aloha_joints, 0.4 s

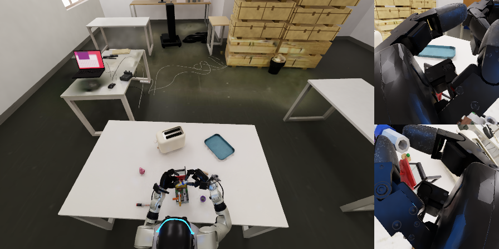R joints -20 -37 9 -16 20 19 32, 275 -38 209, -33 87 -37, 81 46 36, 14, tips 6 75 129, 5 97 125, -40 44 61. L joints -2 5 -10 -21 -33 13 -1, 281 13 237, -9 -86 50, -96 -5 -27, 27, tips -3 -68 131, -3 -101 133, -41 -42 56. Camera -64 -54 1088, 67 3 -74, 4 -100 0
[-0.037, 0.079, -0.179, -0.374, -0.569, 0.220, -0.026, 0.29, -0.003, -0.068, 0.131, -0.003, -0.101, 0.133, -0.041, -0.042, 0.056, -0.343, -0.649, 0.162, -0.278, 0.352, 0.329, 0.556, 0.15, 0.006, 0.075, 0.129, 0.005, 0.097, 0.125, -0.040, 0.044, 0.061]

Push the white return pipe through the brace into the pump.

[-0.098, 0.354, -0.002, -0.403, -0.936, 0.692, -0.082, 0.69, -0.006, -0.053, 0.133, -0.006, -0.115, 0.135, -0.041, -0.042, 0.056, -0.581, -0.847, 0.402, -0.449, 0.088, 0.405, 0.692, 0.00, 0.006, 0.075, 0.129, 0.004, 0.097, 0.125, -0.040, 0.044, 0.061]
